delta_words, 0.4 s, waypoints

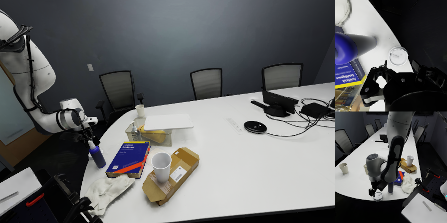R -549 532 609, 0 100 -1, -94 1 34, 87. Camera 590, -5 46 89, 99 11 0

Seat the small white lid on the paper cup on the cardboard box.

R down 46 near 1 tipaway 0 open 1
